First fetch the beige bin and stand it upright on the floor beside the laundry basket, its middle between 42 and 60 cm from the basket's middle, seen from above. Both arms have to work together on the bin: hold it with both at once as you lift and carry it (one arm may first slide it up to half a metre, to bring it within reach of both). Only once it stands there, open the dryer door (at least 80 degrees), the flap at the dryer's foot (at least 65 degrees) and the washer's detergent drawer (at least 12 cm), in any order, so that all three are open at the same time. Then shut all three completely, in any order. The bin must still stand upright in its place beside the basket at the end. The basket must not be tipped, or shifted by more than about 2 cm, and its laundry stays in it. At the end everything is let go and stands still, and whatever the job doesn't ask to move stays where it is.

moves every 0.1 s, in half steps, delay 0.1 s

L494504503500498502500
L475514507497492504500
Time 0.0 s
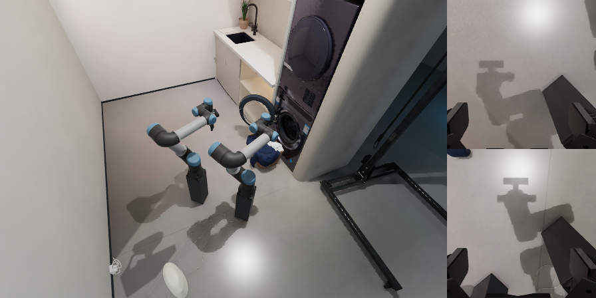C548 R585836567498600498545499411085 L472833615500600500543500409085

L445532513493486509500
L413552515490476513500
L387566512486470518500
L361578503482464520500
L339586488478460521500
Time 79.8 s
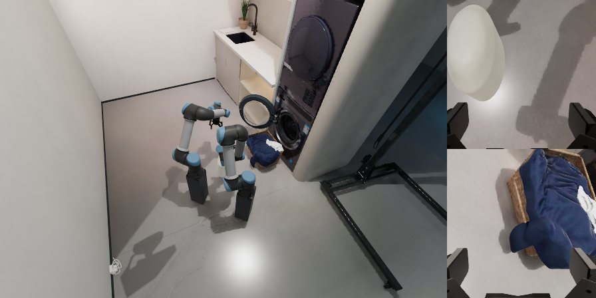C548 R529897605543569558582444505085 L481898676491591460402500521085

hold
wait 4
R503500510
R506494535500498500500
R515482575500496500500
R527470618500492500500
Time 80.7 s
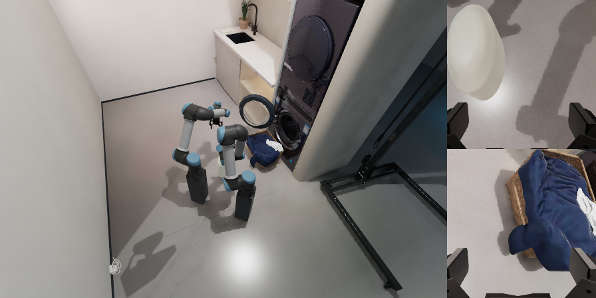C548 R530896609543569559582443506085 L482898676491591460402500521085

R545454652500492498500
R566434679501490496500
R591412698503488494500
R620388709507486489500
R652364707506486487500
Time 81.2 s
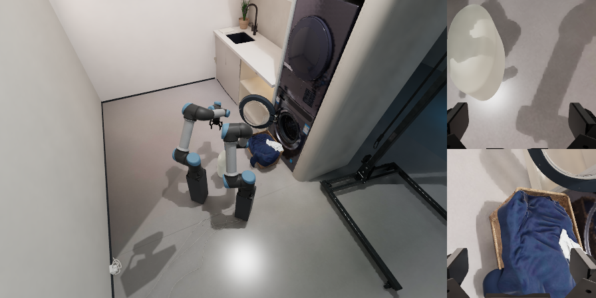C548 R544882647540567563580441511085 L482898676491591460402500521085

R683340695508486483500
R625394618504490487500
R638380604506490483500
R670350602507488479500
R650366588506492483500
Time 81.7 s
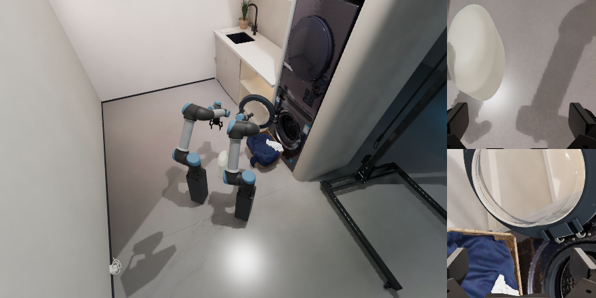C548 R577852682541558570571431515085 L482898676491591460402500521085

R651366562506492481500
R674342551505492475500
R654362541505492479500
R644368523504494479500
R654352509503494475500
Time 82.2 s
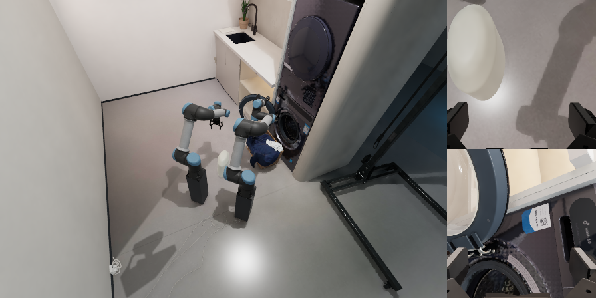C548 R614818696545547576557420516085 L482898676491591460402500521085

R695304498504494465500
R663334480502494469500
R630362474503496475500
R596398476502496482500
R556440483501498488500
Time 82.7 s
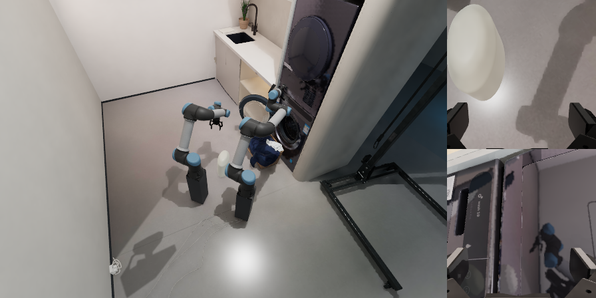C548 R650782694551535579538409516085 L482898676491591460402500521085

R525476493
R506496499
hold
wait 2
R507502509
R516504518
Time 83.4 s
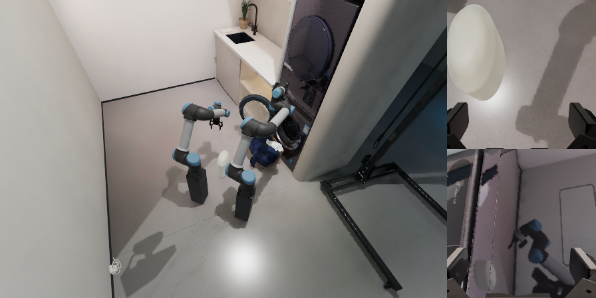C548 R655776692552532579534407516085 L482898676491591460402500521085

R521504526
R523506523
R523506523
R518504518
R519504520500502500500
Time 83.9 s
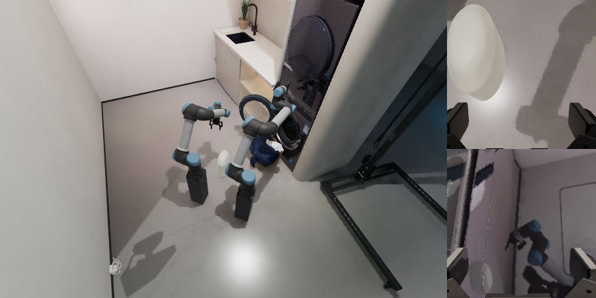C548 R659777697552532579534407516085 L482898676491591460402500521085

R519504522
R523506525
R521506526
R521506524
R517506520
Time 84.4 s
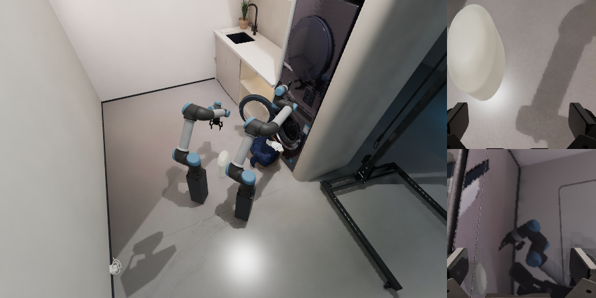C548 R664778703552532579534407515085 L482898676491591460402500521085

R516506518
R519508520
R519510520
R516512516
R509514509
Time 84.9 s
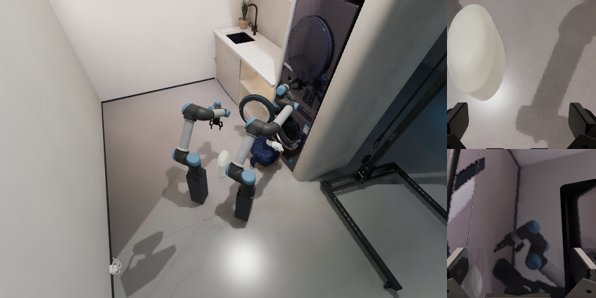C548 R668779707552532579534407515085 L482898676491591460402500521085

R506518503
R502518500
R502516500501502496500
R496514497506502485500
R491514493511502472500
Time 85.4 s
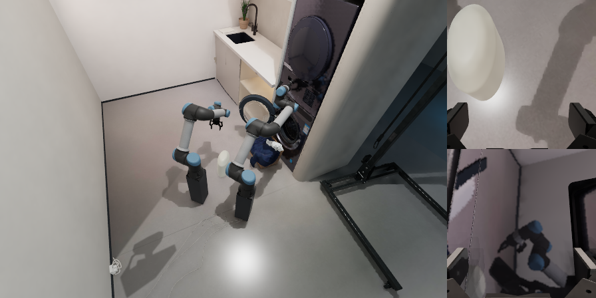C548 R668781708553531579533407515085 L482898676491591460402500521085

R487516492514500466500
R489518493514500464500
R487520496514500464500
R487520496514502464500
R487522496514502464500
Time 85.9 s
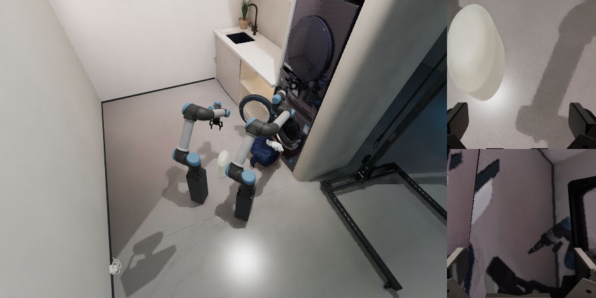C548 R665782706558504581505400502085 L482898676491591460402500521085

R487522496516500464500
R489516495511500474500
R490508497506500485500
R491502495501500494500
R485498496501500494500
